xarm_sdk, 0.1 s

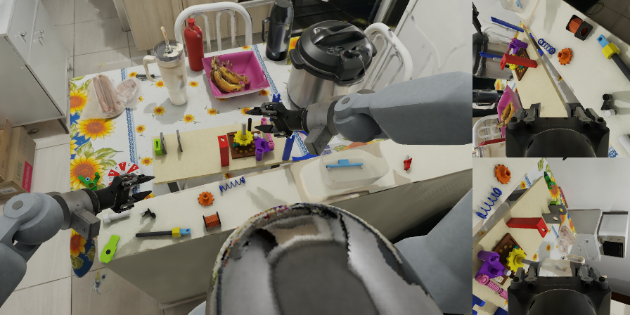R 508 -126 353, 60 58 -55, 38 40 83, 51. L 431 179 262, 42 -66 -62, -49 41 -77, 44. Camera 4 48 1019, 51 -13 -85, -25 -97 0
right.set_servo_cartesian([508.2, -126.2, 352.7, 123.7, 1.1, 134.8])
right.set_gripper_position(427)
left.set_servo_cartesian([431.1, 178.5, 262.5, -128.9, -8.9, -140.8])
left.set_gripper_position(365)

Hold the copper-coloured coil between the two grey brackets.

right.set_servo_cartesian([479.8, -93.0, 348.4, 128.5, -7.1, 127.1])
right.set_gripper_position(433)
left.set_servo_cartesian([437.8, 211.9, 251.7, -137.5, -9.8, -131.4])
left.set_gripper_position(368)
